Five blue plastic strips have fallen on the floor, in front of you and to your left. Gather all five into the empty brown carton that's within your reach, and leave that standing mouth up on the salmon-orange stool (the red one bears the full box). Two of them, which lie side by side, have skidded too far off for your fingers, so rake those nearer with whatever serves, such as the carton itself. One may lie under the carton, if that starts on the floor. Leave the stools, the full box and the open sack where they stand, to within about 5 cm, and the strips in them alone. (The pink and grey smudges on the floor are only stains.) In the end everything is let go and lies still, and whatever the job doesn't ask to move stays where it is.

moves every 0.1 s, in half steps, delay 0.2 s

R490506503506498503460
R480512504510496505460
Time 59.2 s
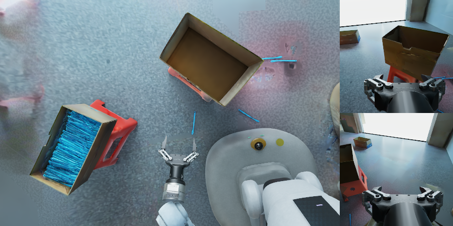C599 R685702247458559569584497554104e706673106 L490742207505559581600500494104e532706069

R476514504510496505466e493488487
R473512506512496505486e495482487
R476518502510496503500
R476516504508496505500
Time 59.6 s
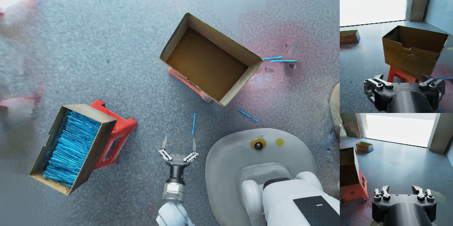C599 R681704248455552572583495556061e704674105 L490742207505559581600500494104e532706069

R473512508506496505500
R473512508506498503500
R473510508508498503500
R473510508508496505500
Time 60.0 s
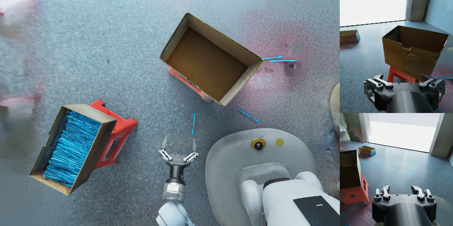C599 R677707249452548574582494557061e703675104 L490742207505559581600500494104e532706069

R473510508508496505500
R475512508508498505500
R482508504
R482506504e504500502
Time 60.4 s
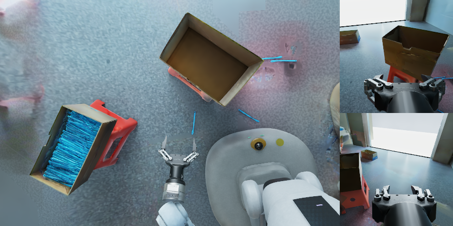C599 R671710251449542575581493559061e702677104 L490742207505559581600500494104e532706069

R477506508504498502500e505500507
R469510507504496502500
R471512509504498502500
R471508509504498504500
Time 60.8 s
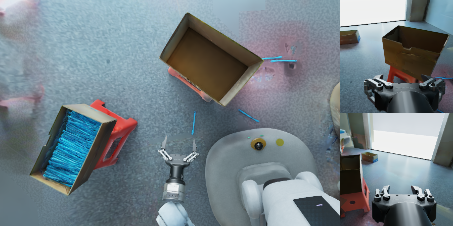C599 R667712252448540575580494559061e702678105 L490742207505559581600500494104e532706069

R471508509
R471508509504496502500
R479504506
R483506506
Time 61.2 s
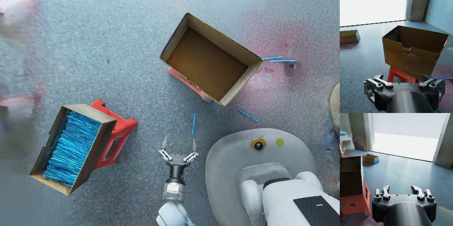C599 R661714254446537575580494560061e703680106 L490742207505559581600500494104e532706069

R479508510502500502500
R471508509
R471506509502498502500
R471506509
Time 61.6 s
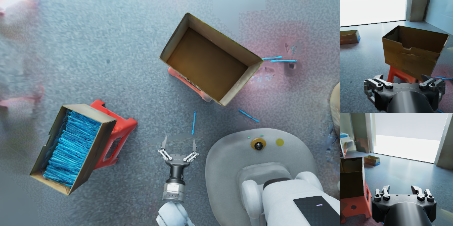C599 R658715255445536576580495560061e704682108 L490742207505559581600500494104e532706069

R471506509502496502500
R469506509
R481506506
R479504506
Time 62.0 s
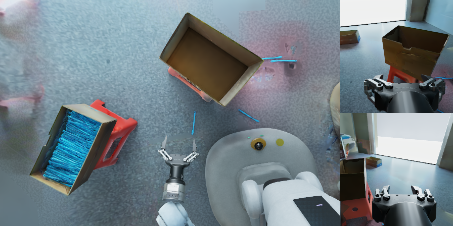C599 R652717257443534575579495562061e705683111 L490742207505559581600500494104e532706069

R477506510500498502500
R471506509
R473508510500498502500
R471508509
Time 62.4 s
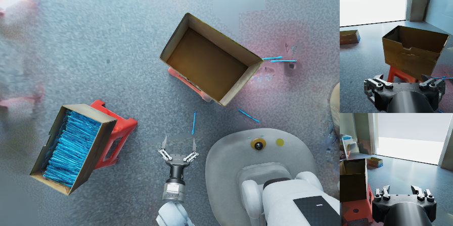C599 R647719259442534574578496562061e706685114 L490742207505559581600500494104e532706069

R473508510500496502500
R471508509
R483506508
R481504508498498500500
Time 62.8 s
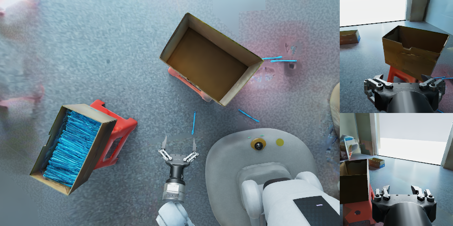C599 R642720260441533573577497564061e708686117 L490742207505559581600500494104e532706069

R475506510
R471504509500496500500
R471506509
R475508512498498500500
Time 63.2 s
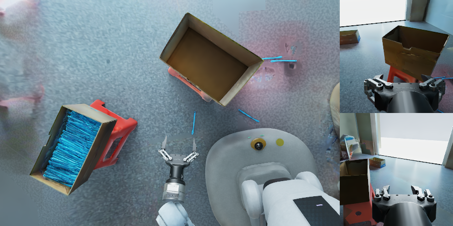C599 R637722262439534572576498565061e709688122 L490742207505559581600500494104e532706069

R473508510
R473506512498496502500
R477504508
R481506508
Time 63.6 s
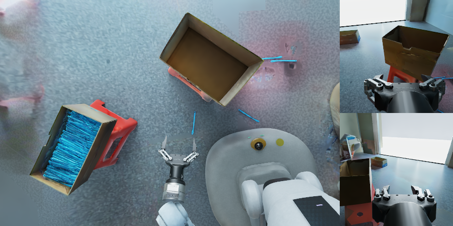C599 R632724264438535570575499566061e711689127 L490742207505559581600500494104e532706069

R477508510498498500500
R473506510498496500500
R475504512498496498500
R475508512498496498500
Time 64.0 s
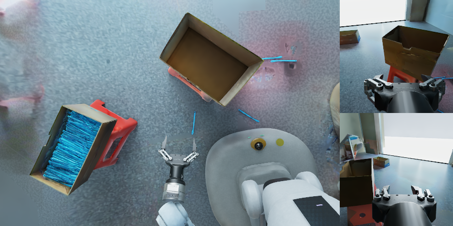C599 R628725266437535569574500568061e712690131 L490742207505559581600500494104e532706069

R473506512498496500500
R475508512
R483504508498498500500
R481504508498496500500
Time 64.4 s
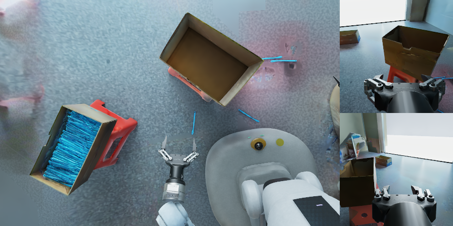C599 R622726268435537567572500569061e713692137 L490742207505559581600500494104e532706069

R477504510498494498500
R475506512498494498500
R475504514498494498500
R475506512498494498500
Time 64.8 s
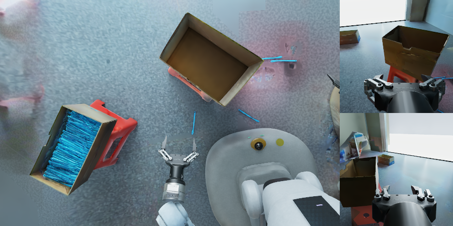C599 R617727269433538564569501572061e714693144 L490742207505559581600500494104e532706069

R475504514498494498500
R475506512
R483502510500498498500
R481504508498494498500
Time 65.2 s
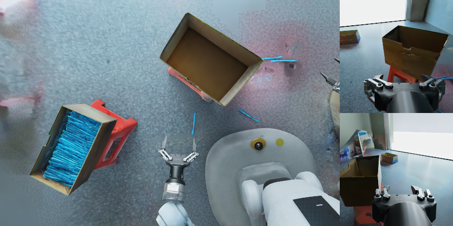C599 R612729271431540561567501575061e714694150 L490742207505559581600500494104e532706069

R479504512498492496500
R475502514498492496500
R473502512498490496500e504492547
R475504512500490496500e506490547
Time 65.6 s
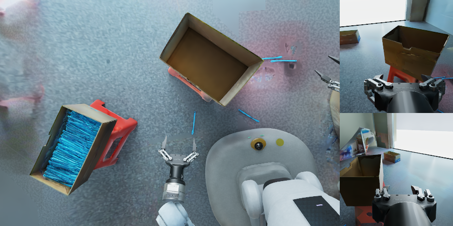C599 R608729273430542557563501577061e714695157 L490742207505559581600500494104e532706069

R475504514500492496500
R473504512498492496500
R481500510500494498500
R483500510500492498500e501492534
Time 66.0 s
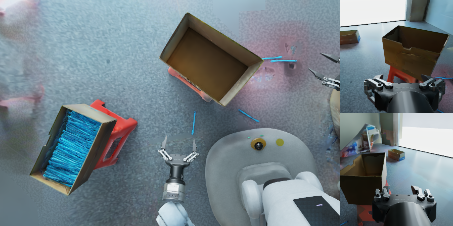C599 R602731275427545551558500582061e714695166 L490742207505559581600500494104e532706069

R477502510498490496500e500490542
R475500514501488494500
R473500512501488494500
R475500512500490496500
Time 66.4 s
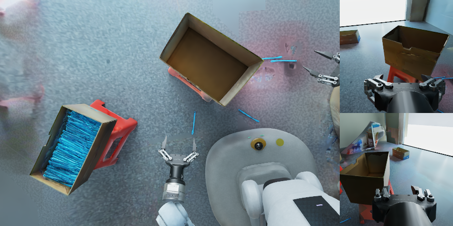C599 R597731277425547546552498586061e713695174 L490742207505559581600500494104e532706069

R475500512501488494500e492494545
R475502512501486492500e491488551
R475498514503484492500
R475500512501484492500
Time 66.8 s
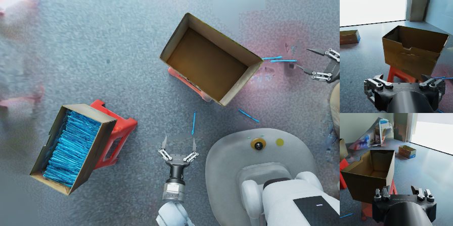C599 R591731279423551539543496590061e710696182 L490742207505559581600500494104e532706069

R479500510501488494500
R479496510503488492500
R475498508503484490500e485484551
R471494509503480490500e483480557
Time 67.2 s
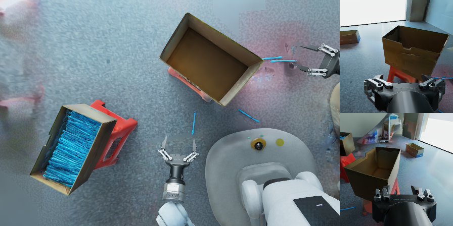C599 R587732280423555531533493594061e707695191 L490742207505559581600500494104e532706069

R481498510503484490500
R479496510503484490500
R476498504503480486500
R475494506503482486500
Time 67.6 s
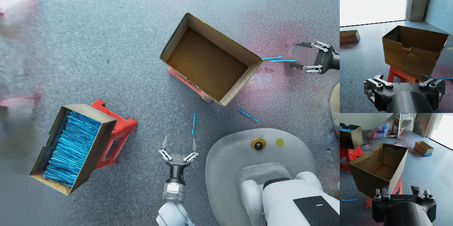C599 R582731281423559523521489597061e703693200 L490742207505559581600500494104e532706069

R476494504503480484500
R474494502506476480500e468466563
R478492504505482486500e475466550
R480492502503480484500
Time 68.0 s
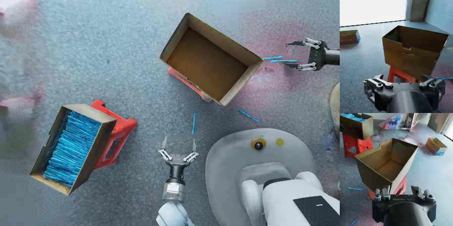C599 R577731281428568513504485599061e697690210 L490742207505559581600500494104e532706069

R478498494504476478500
R480492500505484486500
R482496496503484486500
R481500490504478478500
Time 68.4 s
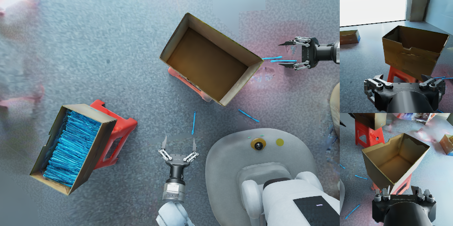C599 R572730280436576505486482597061e690683221 L490742207505559581600500494104e532706069

R479492492505482484500
R483496492505484486500
R483502486506482482500
R479498486505482484500
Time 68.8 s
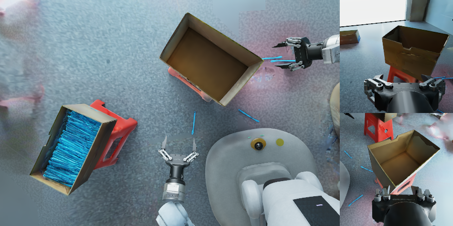C599 R569730278445583499473482595061e684679228 L490742207505559581600500494104e532706069

R483498486505484484500e471456531
R483502484505484484500e469450531
R479500484507482485500
R487502489505488488500
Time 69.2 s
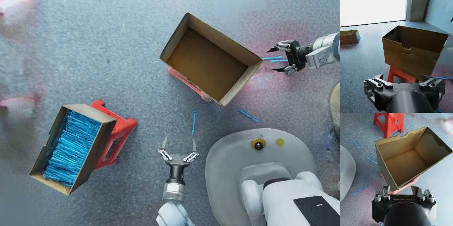C599 R565730274456590496458483589061e677673234 L490742207505559581600500494104e532706069

R487502487505490490500
R487504485505488488500e474462518
R480502478505484486500e468454521
R485502485507486489500
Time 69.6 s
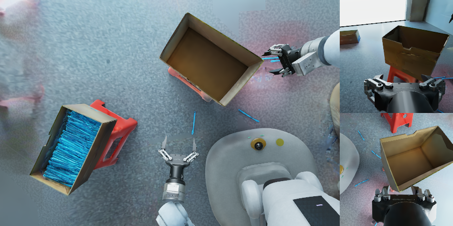C599 R562732271465593495448484584061e671667238 L490742207505559581600500494104e532706069

R486504483507488489500
R486506479507488489500e471464513
R480504474507486491500e469458513
R486506481507488491500
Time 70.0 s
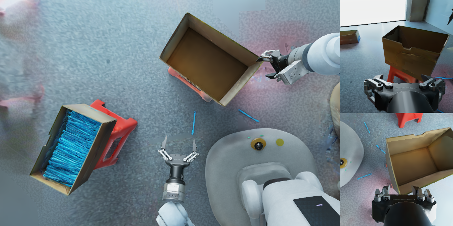C599 R558732267473596497439485578061e665661242 L490742207505559581600500494104e532706069

R486506483507490491500
R488504483507492493500
R488504483505492494500e475466508
R490506483505492494500e475462506
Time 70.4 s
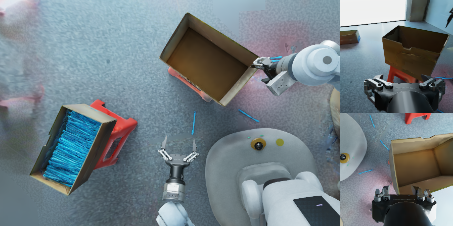C599 R556734264478598500433485573061e660655243 L490742207505559581600500494104e532706069

R491504489507492493500
R491504487505494494500
R491502487504496496500
R493502489504496496500e484474502
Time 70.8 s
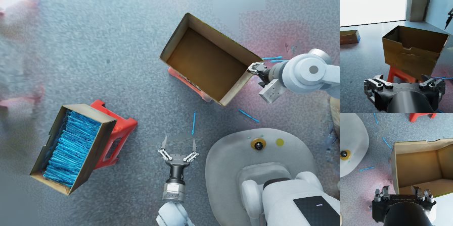C599 R553735260483598502429486569061e655650245 L490742207505559581600500494104e532706069

R493502489504494496500e482468502
R496500496504496496500
R495502493
R493502493502498498500
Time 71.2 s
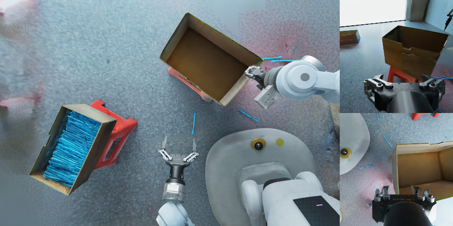C599 R552736258485599505427486566061e652646245 L490742207505559581600500494104e532706069

R495502491502496496500e484480501
R495502491e484476501
R494500495504496498500
R495502493504496498500
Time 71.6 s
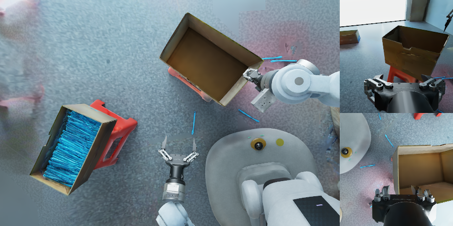C599 R551736257487599505425486565061e649644245 L490742207505559581600500494104e532706069

R495502491
R495502493504498498500
R495502493504496496500e484484501
R493502491e482482500
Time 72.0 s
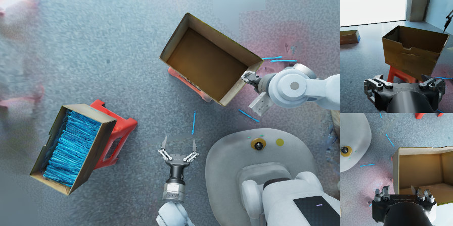C599 R550737256487599507424486564061e648643245 L490742207505559581600500494104e532706069

R496500498
hold
hold
hold
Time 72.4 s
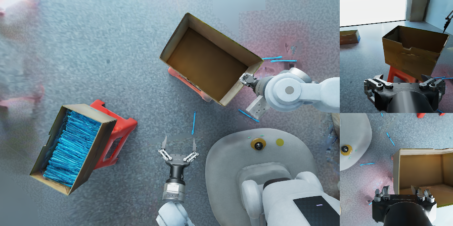C599 R549737254489599508423486562061e645641245 L490742207505559581600500494104e532706069

R498512500500500498489
R498524500498500498489
R500532500496500496493
R500532502
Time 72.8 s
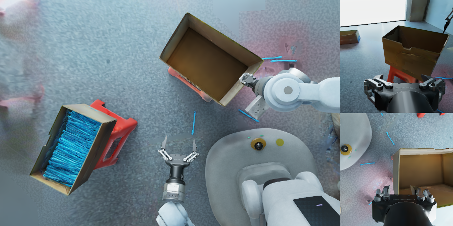C599 R549739254489599508423487562052e644641246 L490742207505559581600500494104e532706069

R500530500496500496500
R500532500
R500532500496500496500
R500526498
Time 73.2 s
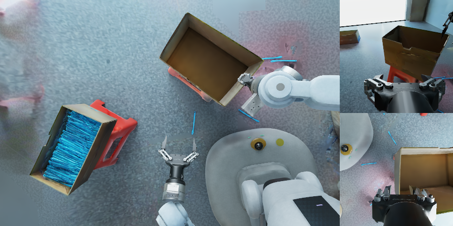C599 R549745255492599506422490562051e641644246 L490742207505559581600500494104e532706069

R500524500498500496500
R500526500496500496500
R500526498
R502524500
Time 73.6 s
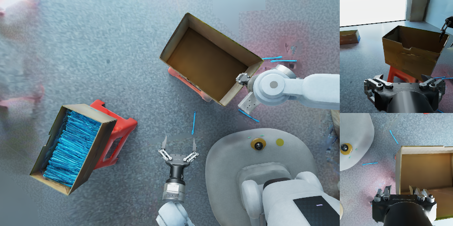C599 R548750255494600504422493562051e638647246 L490742207505559581600500494104e532706069

R500522500498500498500
R500520500
R502518500498502498500
R502518498498502498500
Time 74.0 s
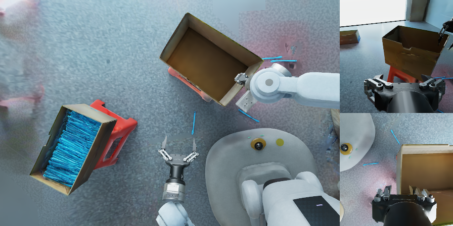C599 R548754255496600503422495562051e637649246 L490742207505559581600500494104e532706069

R500516498498500498500
R500514498
R500512500498500498500
R500512500
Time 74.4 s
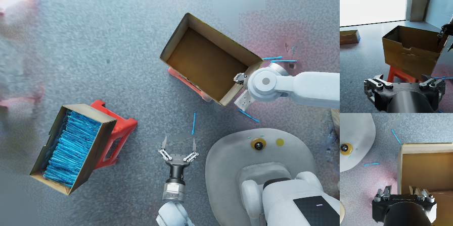C599 R548757255497600502422496563051e635651246 L490742207505559581600500494104e532706069

R500512498
R502514498498500498500
R500510498
R502508500
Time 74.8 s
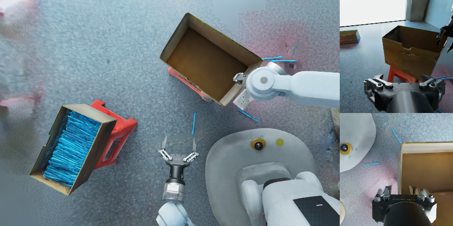C599 R548759255498600501422497563051e634652246 L490742207505559581600500494104e532706069

R502510498
R500512498498500498500
R500512498e496520500
R500512498e498520500
